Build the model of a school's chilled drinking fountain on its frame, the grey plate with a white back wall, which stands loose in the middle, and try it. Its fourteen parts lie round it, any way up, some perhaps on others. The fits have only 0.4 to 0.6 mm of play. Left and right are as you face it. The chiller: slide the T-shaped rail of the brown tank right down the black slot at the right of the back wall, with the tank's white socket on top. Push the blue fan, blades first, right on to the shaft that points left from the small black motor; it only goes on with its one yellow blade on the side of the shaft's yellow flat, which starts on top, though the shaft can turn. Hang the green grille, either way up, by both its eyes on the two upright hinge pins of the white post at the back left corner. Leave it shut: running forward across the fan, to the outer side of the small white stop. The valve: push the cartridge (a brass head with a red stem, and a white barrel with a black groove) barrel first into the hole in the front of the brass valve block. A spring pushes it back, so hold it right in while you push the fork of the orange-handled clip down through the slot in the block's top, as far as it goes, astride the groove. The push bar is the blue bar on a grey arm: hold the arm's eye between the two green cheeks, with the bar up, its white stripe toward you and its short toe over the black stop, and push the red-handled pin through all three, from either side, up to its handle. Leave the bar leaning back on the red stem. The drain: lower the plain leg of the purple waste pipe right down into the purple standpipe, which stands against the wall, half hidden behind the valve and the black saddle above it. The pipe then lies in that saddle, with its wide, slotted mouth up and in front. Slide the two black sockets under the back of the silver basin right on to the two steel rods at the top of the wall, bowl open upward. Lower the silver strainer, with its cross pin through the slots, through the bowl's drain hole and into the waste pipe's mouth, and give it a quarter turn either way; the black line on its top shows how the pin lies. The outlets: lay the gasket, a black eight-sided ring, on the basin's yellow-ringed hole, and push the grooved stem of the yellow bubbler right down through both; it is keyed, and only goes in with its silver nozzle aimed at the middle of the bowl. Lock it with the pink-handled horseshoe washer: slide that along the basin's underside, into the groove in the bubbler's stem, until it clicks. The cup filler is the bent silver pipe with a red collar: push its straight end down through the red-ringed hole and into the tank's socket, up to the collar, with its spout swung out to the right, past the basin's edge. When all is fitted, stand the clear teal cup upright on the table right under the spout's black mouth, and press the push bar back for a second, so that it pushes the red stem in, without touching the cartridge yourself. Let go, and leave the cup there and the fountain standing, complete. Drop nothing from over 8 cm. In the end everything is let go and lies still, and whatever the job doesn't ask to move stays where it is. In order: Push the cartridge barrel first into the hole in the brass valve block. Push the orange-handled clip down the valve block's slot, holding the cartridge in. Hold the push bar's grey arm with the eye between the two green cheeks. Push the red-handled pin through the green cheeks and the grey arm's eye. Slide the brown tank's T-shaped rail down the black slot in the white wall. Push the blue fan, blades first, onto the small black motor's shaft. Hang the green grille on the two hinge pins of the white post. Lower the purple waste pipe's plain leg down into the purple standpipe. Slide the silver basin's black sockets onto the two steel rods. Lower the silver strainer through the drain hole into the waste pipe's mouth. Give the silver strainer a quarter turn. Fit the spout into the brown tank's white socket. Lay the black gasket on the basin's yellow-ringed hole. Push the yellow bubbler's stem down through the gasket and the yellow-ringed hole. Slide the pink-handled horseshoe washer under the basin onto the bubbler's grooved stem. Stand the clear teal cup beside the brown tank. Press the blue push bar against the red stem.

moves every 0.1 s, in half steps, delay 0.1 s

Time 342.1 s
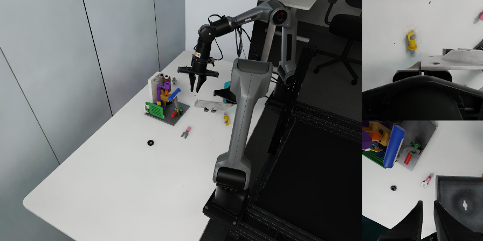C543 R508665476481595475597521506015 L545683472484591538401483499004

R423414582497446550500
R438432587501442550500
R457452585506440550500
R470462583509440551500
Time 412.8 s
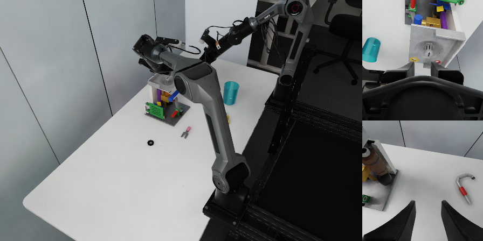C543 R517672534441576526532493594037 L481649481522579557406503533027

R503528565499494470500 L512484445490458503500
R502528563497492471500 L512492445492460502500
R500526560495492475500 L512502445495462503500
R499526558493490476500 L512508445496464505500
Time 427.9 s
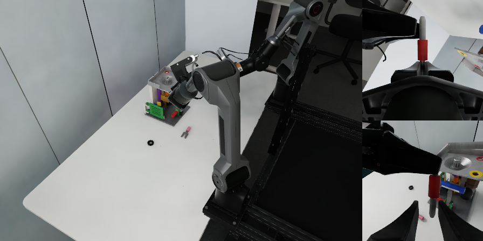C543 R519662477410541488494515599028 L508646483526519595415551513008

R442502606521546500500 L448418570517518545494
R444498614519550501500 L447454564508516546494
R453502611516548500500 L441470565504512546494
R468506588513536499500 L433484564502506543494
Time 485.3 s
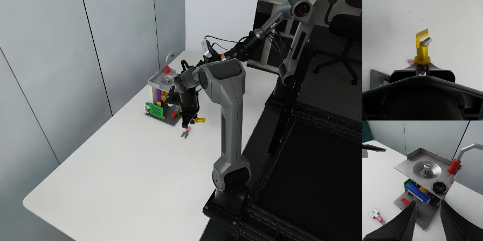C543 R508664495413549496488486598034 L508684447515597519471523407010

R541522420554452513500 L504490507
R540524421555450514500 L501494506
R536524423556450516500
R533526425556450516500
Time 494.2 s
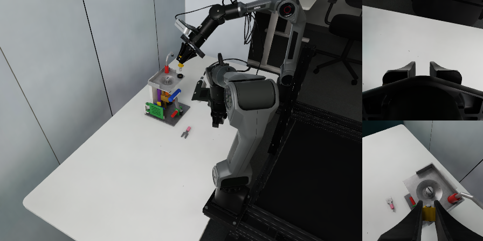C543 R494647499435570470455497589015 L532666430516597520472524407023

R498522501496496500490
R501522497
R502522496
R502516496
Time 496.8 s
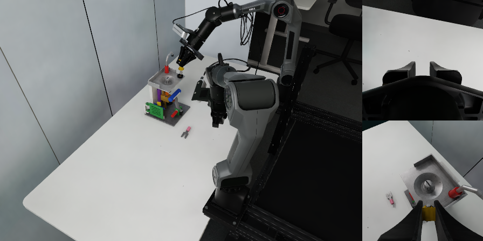C543 R494652501441574468454501589015 L532666430516597520472524407023

R495500499
R495498499
R496498500
hold
hold
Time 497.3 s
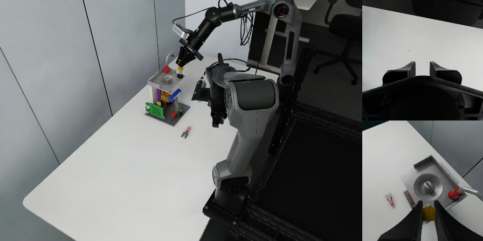C543 R494651501440574469454500589015 L532666430516597520472524407023

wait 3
R500504500
R500506500
R500508500
R500510500502498499490
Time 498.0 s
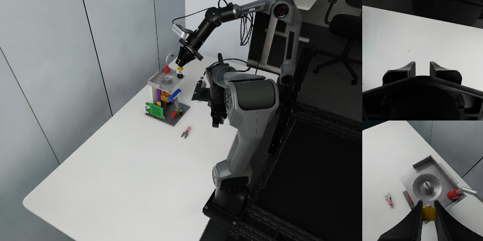C543 R493652501440574470454499589015 L532666430516597520472524407023

R500508500
R501506497
hold
hold
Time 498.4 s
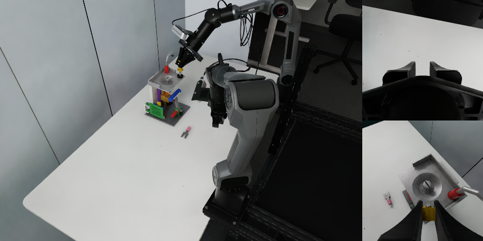C543 R493653501440574470453498588015 L532666430516597521472524407023

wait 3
R501504502
hold
R501504502
R500504500
R500506500
R498508501
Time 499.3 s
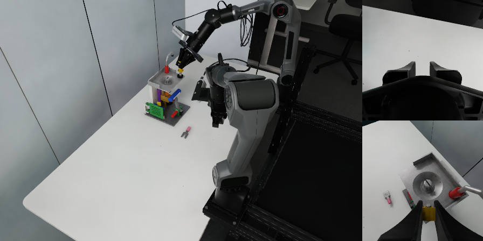C543 R494654501440574470453498588015 L532666430516597521472524407023

R498508501
R497506499
hold
hold
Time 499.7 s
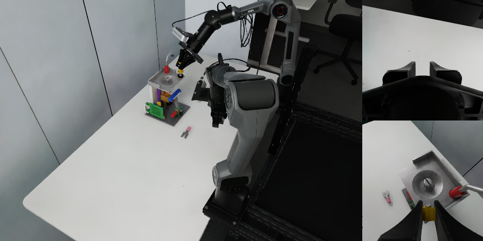C543 R494655501441575470453497588015 L532666430516597520472524407023

hold
hold
hold
hold
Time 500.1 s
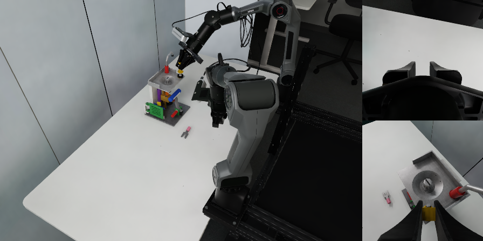C543 R493655501440574470453498588015 L532666430516597520472524407023

hold
hold
hold
R501506502
R500514500
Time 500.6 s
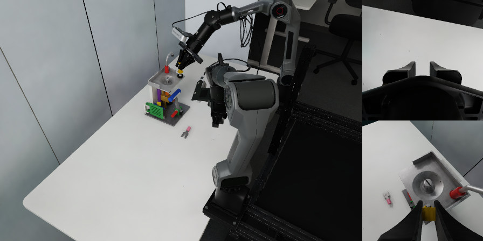C543 R493655501440574470453498588015 L532666430516597520472524407023

R500518500
R499520503
R501520502
R500520500
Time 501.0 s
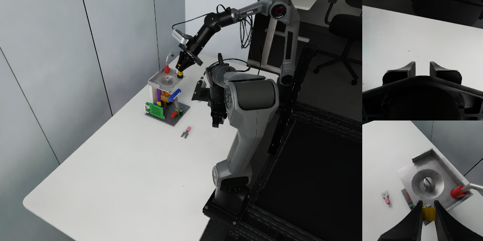C543 R493658501440574470453498588015 L532666430516597521472524407023

R500514500
R499506503
R503510501500500496490
R504514500
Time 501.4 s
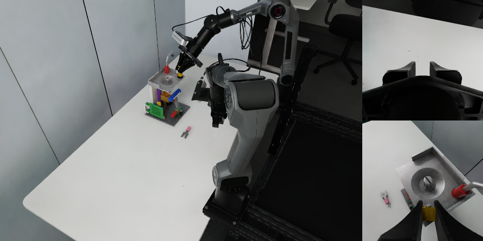C543 R493659501440574469453498588015 L532666430516597521472524407023

R504518500499500494490
R505520501499498494490
R505520501499498494490
R506520499499498494490
R503510501500500496490
R501500502500500500490
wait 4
R500500500500500500514
R499498498500500500510
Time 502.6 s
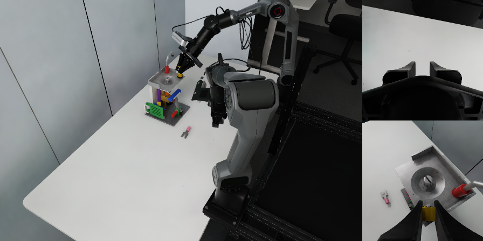C543 R493660501440574469453498588015 L532666430516597521472524407023

R499498498500500500507
R499498498
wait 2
R501482497
R501466497
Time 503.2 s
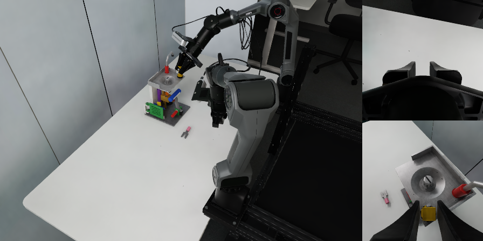C543 R493660501440574469453498588025 L532666430516597521472524407023

R501450497
R501438497
R502442492499498503500
R501452486497500502500
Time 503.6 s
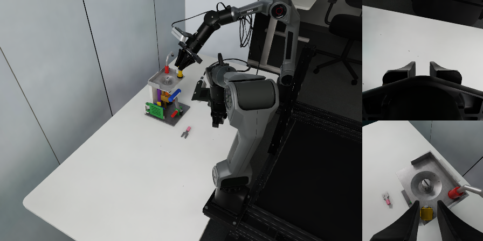C543 R493655501440574470454499589025 L532666430516597521472524407023

R498458469493504500500
R495458452487506498500
R494466430484506493500
R494474415482506490500
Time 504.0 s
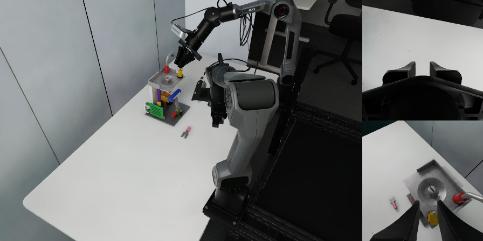C543 R492650496440573468457504590025 L532666430516597521472524407023

R502504392489498481500
R507534378495492475500
R519572378508480470500
R527598384517470469500
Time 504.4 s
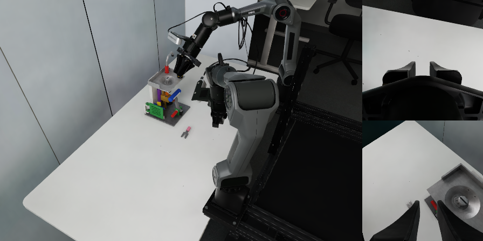C543 R492652478449577463457514589025 L532666430516597521472524407023

R538614403528460472500
R542622417534454475500
R541618439538452478500
R539614456538450482500
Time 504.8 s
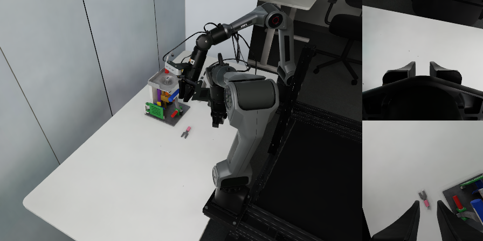C543 R499671462471589466441511580025 L532666430516597521472524407023

R532602479538450485505
R525594492535450489505
R513580511532454491500
R505570520531458493500
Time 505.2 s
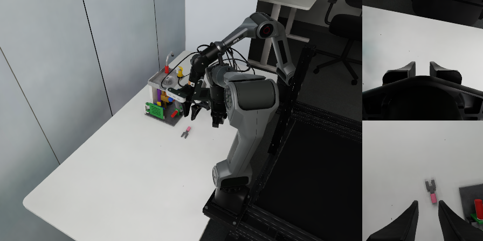C543 R505690458488597477423505563029 L532666430516597521472524407023

R496552525523468496500
R492538526518476499500
R491516517510486501500
R492504510505492501500
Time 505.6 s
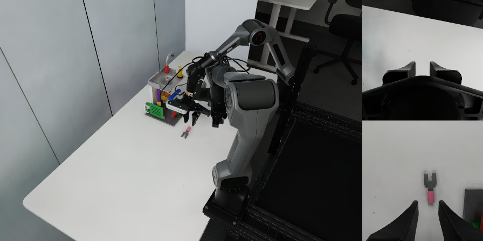C543 R505700461494599487414501551029 L532666430516597521472524407023

R492496507503494501500
R493494504
R496494505
R496494505
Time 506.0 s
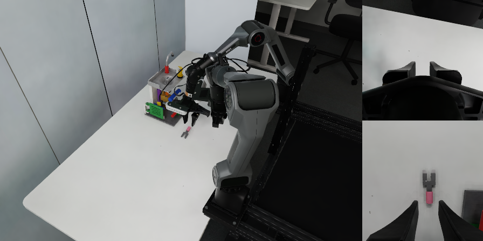C543 R504700461494599487413501549029 L532666430516597521472524407023

R498496504
R498496504
hold
hold
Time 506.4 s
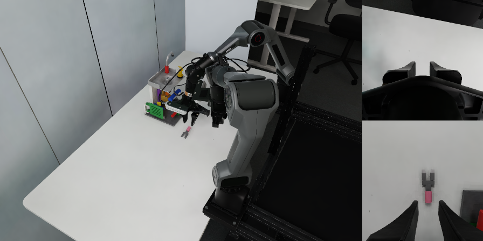C543 R504700462494599488412500548029 L532666430516597521472524407023

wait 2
R500516500
R499528498
R499536498
R498532497
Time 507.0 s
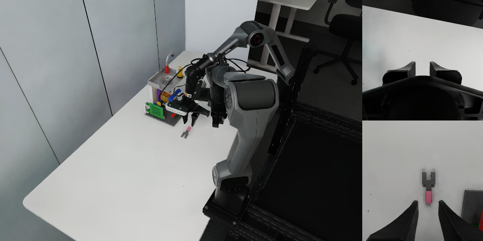C543 R504701462495599488412501547029 L532666430516597521472524407023

R498528497
R498524497
R501524497
R501522497
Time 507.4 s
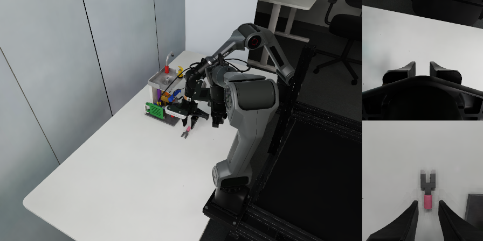C543 R504705462495599489412501547029 L532666430516597521472524407023

R501522497
R502524496
R503522498
R503516498
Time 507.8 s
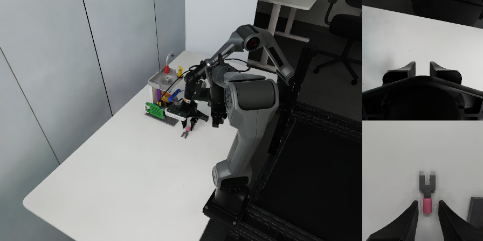C543 R503708462494599489412500547029 L532666430516597521472524407023

R503510498
R503508498500502500471
R505508497500502500471
R505508497500502500486
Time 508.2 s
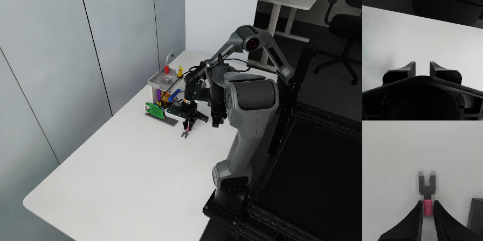C543 R503709462494599489412500547014 L532666430516597521472524407023

R505506497500502500489
R503506498500502500489
R504506500500502500489
R503506501
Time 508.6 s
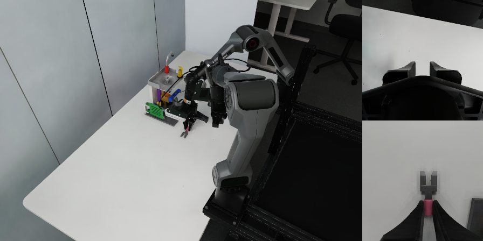C543 R503709462493599489412500547012 L532666430516597521472524407023

R503506501
R503504501
R503504501
R503504501
R503504501
R502504499
R503504501
R503504501
R503504501
hold
R502504499
R503504501
R501480502
R501458502
R508442507502508499490
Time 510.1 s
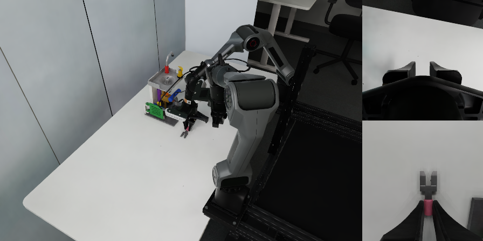C543 R503709462493599489412499548012 L532666430516597521472524407023

R512424512500514500490
R515414521501530502490
R520414530502542503490
R523420535502552503490
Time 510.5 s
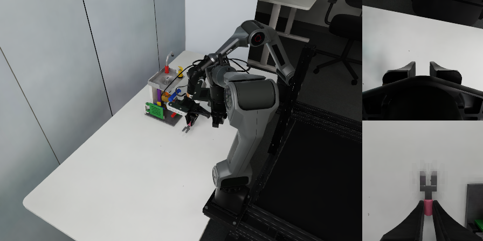C543 R506701464493599490418500557012 L532666430516597521472524407023

R523426540502556503490
R519428544502564503490
R517430548503568505490
R513430550502574508490
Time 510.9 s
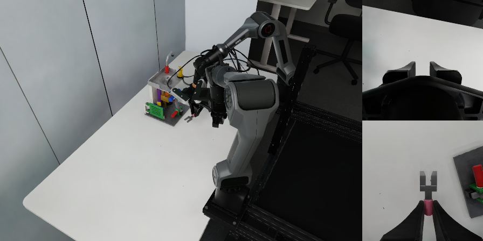C543 R511692469490599495441498580012 L532666430516597521472524407023

R511430551501576509490
R510432552500576512490
R505434553498576513490
R504436554499576514490
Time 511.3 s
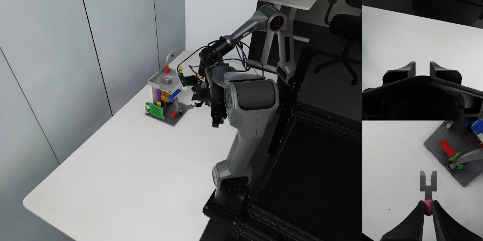C543 R514685476486599501479496598012 L532666430516597521472524407023

R501436553497576515490
R499436554497574515490
R496438553497570515490
R494444550497558515490
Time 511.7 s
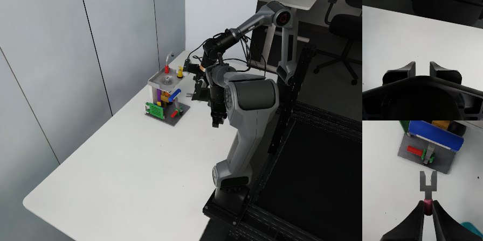C543 R514678484482598507521497598012 L532666430516597521472524407023

R490448546499550514490
R485454539500536512490
R482460536502528511490
R475460529502516511490
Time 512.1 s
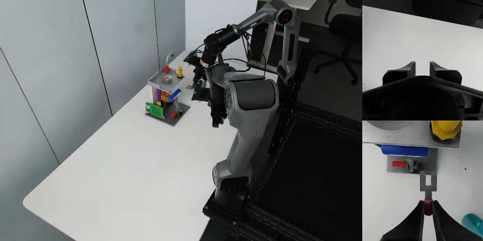C543 R514675489479597512546499589012 L532666430516597521472524407023

R471462526501510509490
R471466522501504506490
R473472521
R480474514
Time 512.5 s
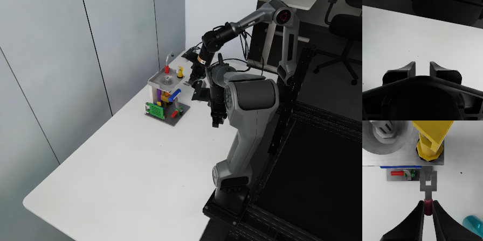C543 R510673493478597513551500586012 L532666430516597521472524407023

R487474510
R491474505
R491474505
R491474505
